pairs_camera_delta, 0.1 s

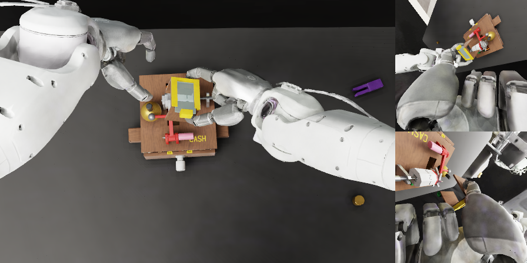R -9 -56 881, -71 27 64, 2 93 -37, 60, tips -56 -58 198, -53 -129 198, -23 -75 100, -5 -78 94, 15 -85 83. L -92 -89 745, 23 50 84, -1 -86 51, 68, tips -51 60 199, -50 140 199, -17 77 102, 2 78 96, 21 80 84. Camera 1026, 0 -23 -97

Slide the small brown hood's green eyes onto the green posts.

R: position x=+21 y=-21 z=+24 rotation rx=+6.5 ry=+10.2 rz=-4.5 grip=-44 | L: grip=+2 thumb thumb_x=+0 thumb_y=+0 thumb_z=+0 index index_x=+0 index_y=+0 index_z=+0 middle middle_x=+0 middle_y=+0 middle_z=+0 little little_x=+0 little_y=+0 little_z=+0
